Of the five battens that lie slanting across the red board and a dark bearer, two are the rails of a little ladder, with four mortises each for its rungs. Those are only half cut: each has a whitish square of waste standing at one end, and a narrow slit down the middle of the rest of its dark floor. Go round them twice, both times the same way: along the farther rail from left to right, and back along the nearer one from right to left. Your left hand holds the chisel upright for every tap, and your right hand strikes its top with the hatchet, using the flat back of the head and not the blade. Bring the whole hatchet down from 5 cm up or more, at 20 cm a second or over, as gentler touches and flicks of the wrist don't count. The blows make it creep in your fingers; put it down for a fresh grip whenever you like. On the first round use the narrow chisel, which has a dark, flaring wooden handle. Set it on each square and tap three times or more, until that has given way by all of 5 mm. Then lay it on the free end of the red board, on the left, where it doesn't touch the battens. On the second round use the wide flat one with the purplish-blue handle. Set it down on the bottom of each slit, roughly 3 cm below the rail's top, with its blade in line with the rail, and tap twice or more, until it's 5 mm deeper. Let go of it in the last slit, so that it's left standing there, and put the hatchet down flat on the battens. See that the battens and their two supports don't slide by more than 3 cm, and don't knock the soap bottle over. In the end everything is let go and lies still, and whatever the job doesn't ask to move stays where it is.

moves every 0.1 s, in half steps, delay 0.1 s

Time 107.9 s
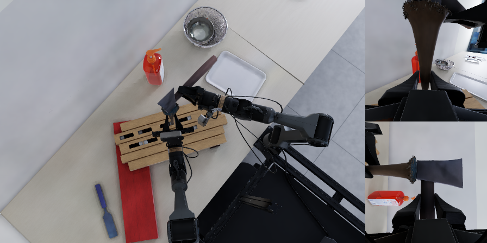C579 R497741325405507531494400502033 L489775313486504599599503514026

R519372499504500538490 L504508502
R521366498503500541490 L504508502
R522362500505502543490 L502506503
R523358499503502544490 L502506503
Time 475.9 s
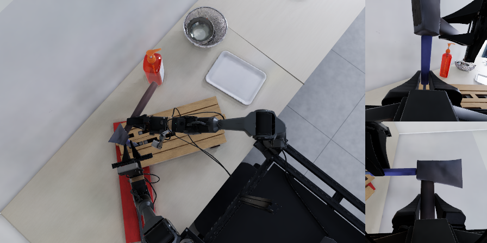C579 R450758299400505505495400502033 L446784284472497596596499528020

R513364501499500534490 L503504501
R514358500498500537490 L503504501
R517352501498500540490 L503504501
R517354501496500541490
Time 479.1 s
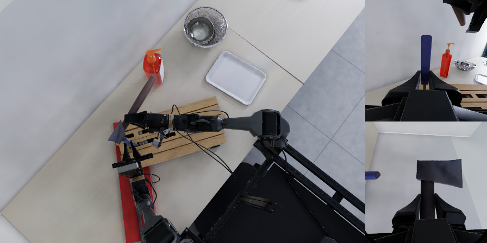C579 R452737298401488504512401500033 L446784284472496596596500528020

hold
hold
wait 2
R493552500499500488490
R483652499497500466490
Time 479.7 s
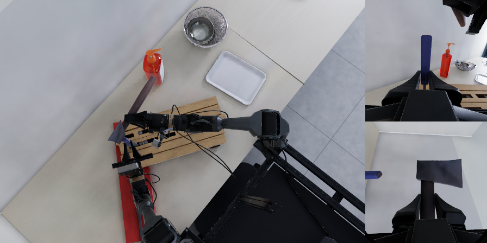C579 R452738298401488505512401500033 L446784284472496596596500528020

R484698501497500456490
R486666500497500463490
R492606498498500475490
R498540497502498489490
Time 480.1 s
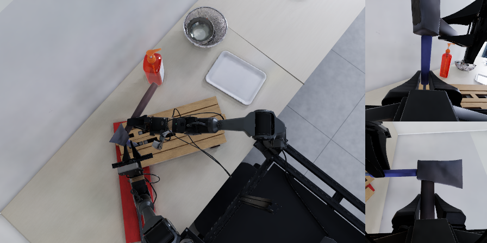C579 R451758298400503505497400504034 L446784284472496596596500528020

R499536496507498488490
R498536497505498489490
R498538497505498489490
R498536497505498489490
R499534496505498489490
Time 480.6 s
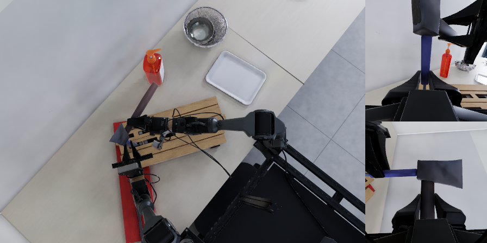C579 R451758298400502505498400504034 L446784284472496596596500528020

R498532497503500491490
R499532498501500490490
R499530498502500492490
R499530498502500492490
R499528498502500492490
R499526498502500492490
R500524500502500492490
R500524500502500492490
R500522500502500492490
R500522500502500492490
R500520500501500494490
R500520500501500494490
R500518500501500494490
R498518501
R500516500
R500516500
R500516500
R500514500
R500514500
R500512500
R500510500
R499510498
R499510498
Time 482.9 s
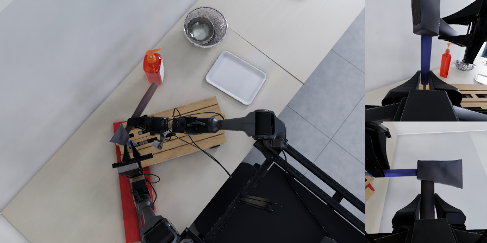C579 R451758298400502505498400503034 L446784284472496596596500528020

R500510500
R498508501
R498508501
R499508498
R499508498
R498506501
R498506501
R500506500
R499506498
R500506500
R498488501501500502490
R498470501501500504490
R501442502501500512490
R504412502501500519490
R507388503500500524490
R519366507500502529490
R532344508499502534490
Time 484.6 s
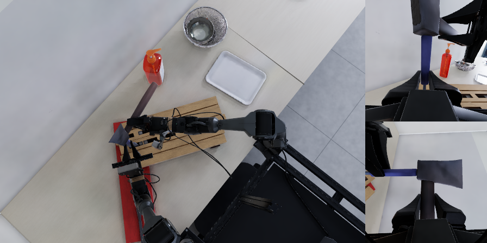C579 R451758298400505505495400501034 L446784284472496596596500528020

R530348509497502536490
R527354508494502538490
R524356508491500540490
R523358509491500540490
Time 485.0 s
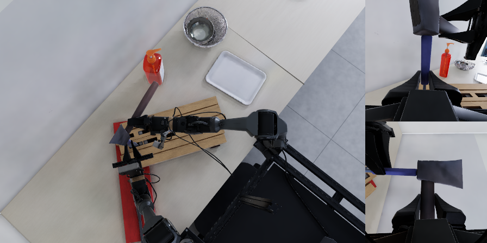C579 R452757298400507505493400498034 L447784284473496596596501527020

R523358509491500540490
R523356509491502540490
R531342510491502544490
R528348510490502543490
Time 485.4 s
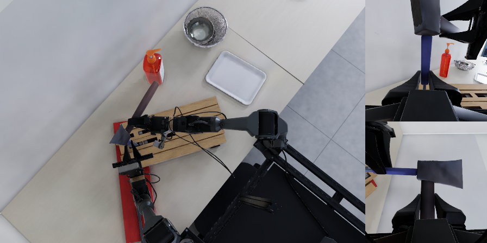C579 R452757299400508505492400497033 L446784284473496596596500527020

R523358506492500542490
R545352506492502542490
R543360503492500542490
R561352505492502542490
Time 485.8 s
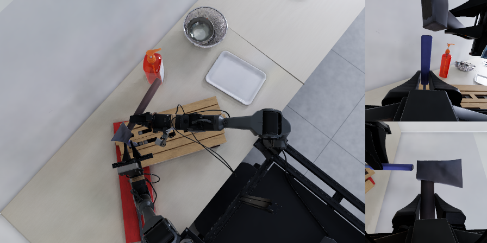C579 R455753300400507506493400497033 L446784284472496596596499528020

R548358504492502542490
R552358506493502541490
R568364508492502539490 L500500500499500503527
R587370511492504534490 L500500500499500503527
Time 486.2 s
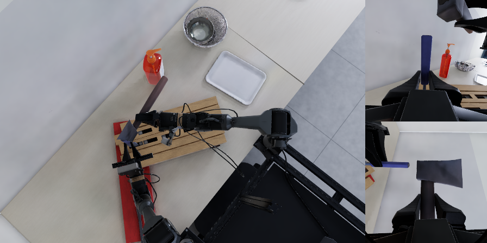C579 R461749301400506507494400497033 L446784284472496596596499528022

R572376510492502534490 L500500500499500503521
R563378508492502534490
R572384507493502533490
R588392506492504532490
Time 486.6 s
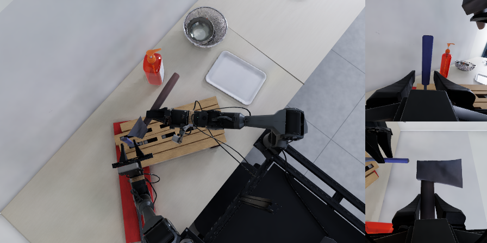C579 R471745303401507509492400497033 L446784284472496596596500528045

R588396506493504529490
R588400506494504531490
R591406506493504529490
R585410505494504531490
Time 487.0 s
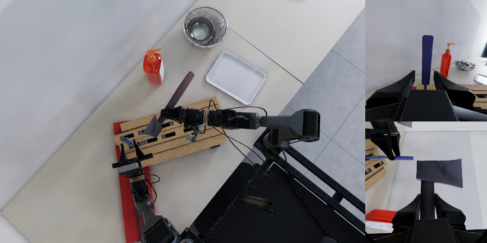C579 R484745305401511512488401497033 L446784284472496596596500528045

R584418504493504529490 L502500499
R584424504493504529490 L502500496
R577428504493504529490 L502500496
R574438503493504526490 L503498483499498498500
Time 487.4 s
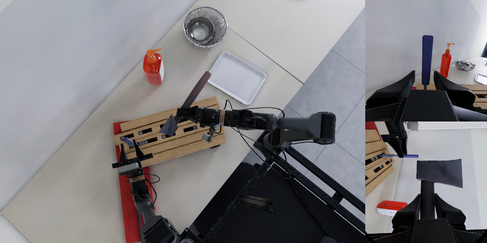C579 R499746306402514514485401498033 L446784284472496596596500528045

R573446501492504524490 L507496471496496498500
R560442500493504526490 L508496468496496498500
R537454502485504520490 L509496456493494497500
R517464503478504514490 L511498442489492495500
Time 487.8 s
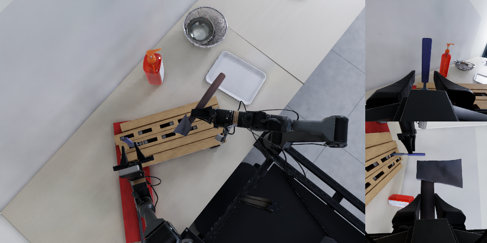C579 R510751306403519516480402499033 L447783281471497596596500529045

R490474507468506510490 L515502430488490493500
R470480506458508506490 L516510427486488493500
R456484506455510504490 L515520437483490492500
R446484505453512505490 L513526448483490492500
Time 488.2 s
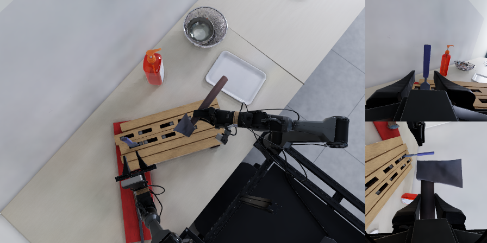C579 R512760307407534517468406512033 L450779271467498594594499533045

R445482503451514506490 L505528465483492492500
R443482505451516506490 L500534478483494492500
R445486503451520506490 L494534487483494492500
R445488503452520503490 L493536490483494492500
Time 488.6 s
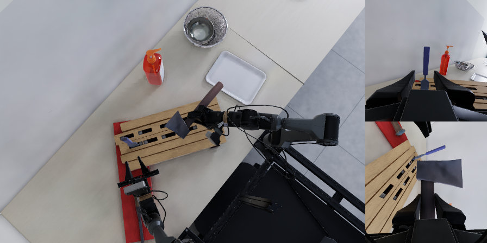C579 R507772306416553513455419537033 L452778266466498594594499534045

R445492501453522502490 L493536490483494492500
R446496498457522500490 L493538490483494492500
R447498497455526501490 L492538491483494492500
R448502494456526498490 L491538494483496492500
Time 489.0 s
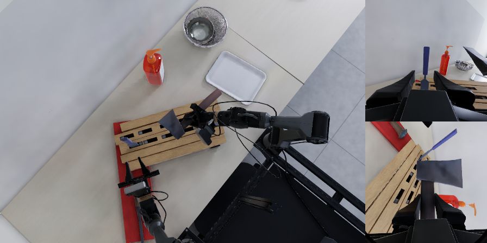C579 R505780306425566509449434556033 L453778266466498594594499534045

R448504491457526497490 L489536495484496494500
R449506488457526497490 L491536497484496494500
R452508486458528495490 L494536499484496494500
R454512485458530495490 L494536499484498494500
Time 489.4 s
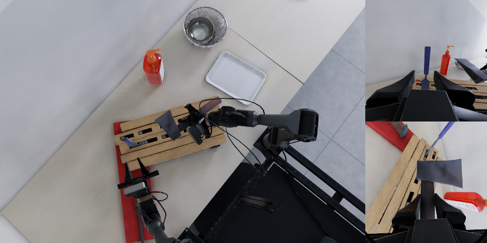C579 R503790304437578503447454572033 L452778265465498594594499535045

R456514484458532492490 L494534499484498494500
R457516483460532491490 L497526499487498494500
R461498488470526498490 L500518500492498496500
R462496487473526499490 L500508500
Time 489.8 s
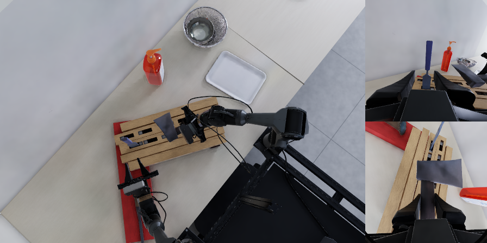C579 R502799301450586496452476584033 L451782265464505593593499536045

R465494487476524500490
R465496487474526498490
R466488489479522504490
R468486488481520503490
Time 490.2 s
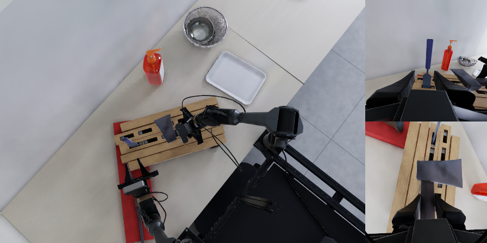C579 R501803299457590492456488589033 L451783265463506593593499537045

R467484491483520504490
R467486491483520504490
R469488490483520504490
R471488488483520504490
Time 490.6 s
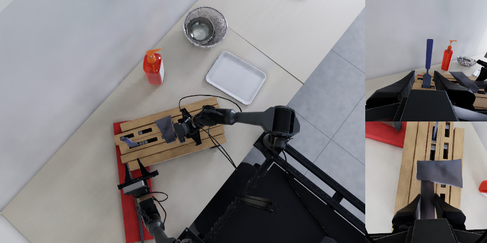C579 R501806298462592489460494591033 L451783265463506593593499537045

R470482491484518506490
R470480491487516506490
R470480491487516506490
R471478493488516508490
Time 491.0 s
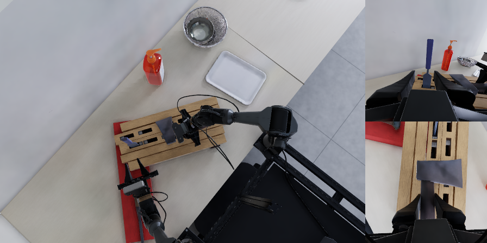C579 R501808297465593487462499593033 L451783265463506593593499537045

R471478493488516508490
R472476495489514509490
R471474496491514511490
R471474496492514510490
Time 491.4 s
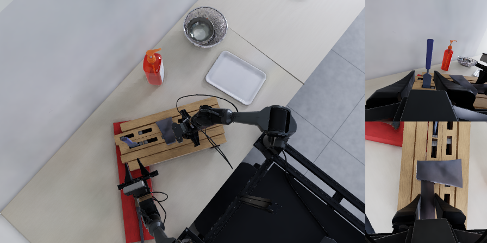C579 R501808297466593486463501593033 L451783265463506593593499537045

R471474496492514510490
R475476495494512509490
R483484497496506508490
R489492498499502506490
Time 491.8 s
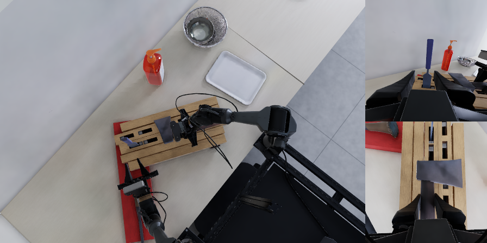C579 R499806297462591485469503595033 L451783265463506593593499537045

R493494497
R496496501
hold
hold
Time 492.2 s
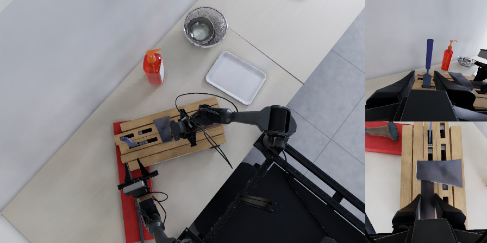C579 R498806297461591485470503595033 L451783265463506593593499537045

hold
R500504500
R500508500
R500520500
R502534499
R504544499
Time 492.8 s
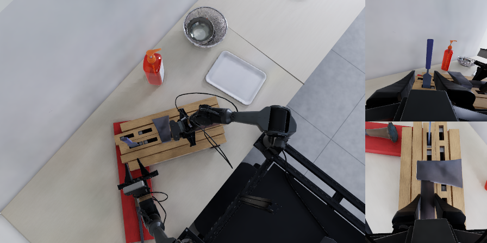C579 R497806297459590486469501595033 L451783265463506593593499537045

R508552497
R508544497
R508534497
R506522498
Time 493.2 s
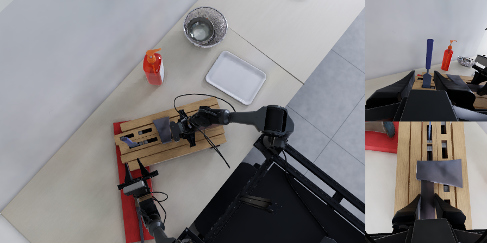C579 R497811297460590486469501595033 L451783265463506593593499537045

R506514498
R508512497501500497524
R508512497501500497524
R508514497499500496521
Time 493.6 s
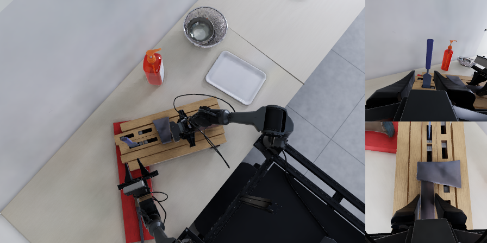C579 R495810297456589486470500595044 L451783265463506593593499537045

R522538493497498488500
R530548492496498483500
R529544493496498483500
R523534494498498487500
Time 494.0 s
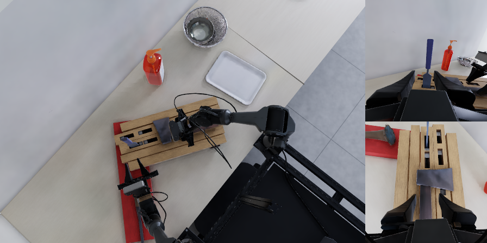C579 R495809297454588487470499595056 L451783265463506593593499537045

R514520496499498491500
R509510499
R506496498
R504488499
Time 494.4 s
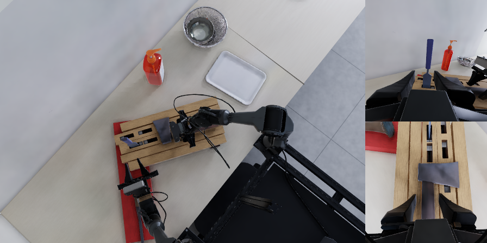C579 R497812297459590486470501595056 L451783265463506593593499537045

R504464499501498497500
R502440499
R496414501
R494400502
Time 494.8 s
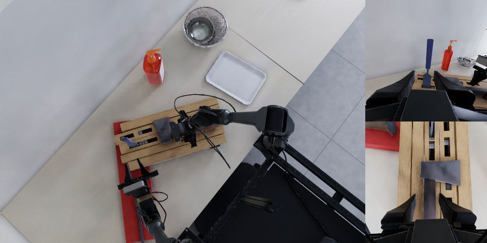C579 R498809296462591485468503595056 L451783265463506593593499537045

R495412503
R498430504
R498454504
R495470503
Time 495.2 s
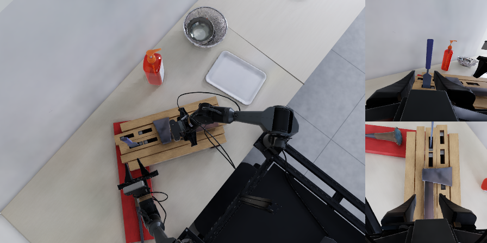C579 R498799296462591484468503595056 L451783265463506593593499537045

R495478503
R493480504
R493480504
R493480504
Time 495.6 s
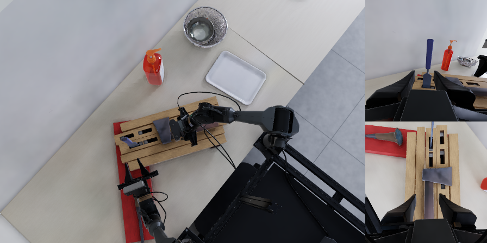C579 R498798296462591485468503595056 L451783265463506593593499537045

R495482503
R497488502
R498494501
hold
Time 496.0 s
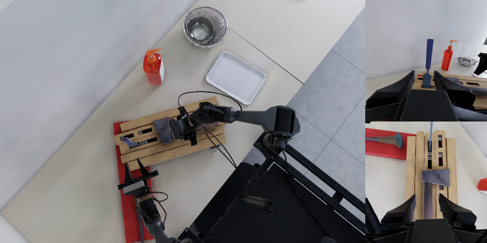C579 R498795296460591485468502595056 L451783265463506593593499537045

hold
hold
hold
hold
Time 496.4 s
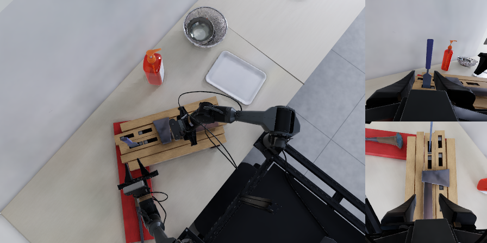C579 R497795296460591485468502595056 L451783265463506593593499537045

hold
hold
hold
hold
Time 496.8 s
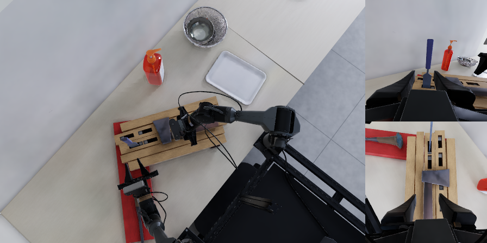C579 R497795296460591485468502595056 L451783265463506593593499537045

hold
hold
hold
hold
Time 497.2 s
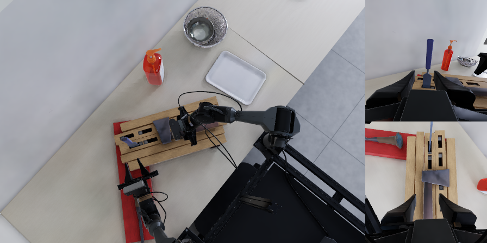C579 R497795296460591485468502595056 L451783265463506593593499537045

done
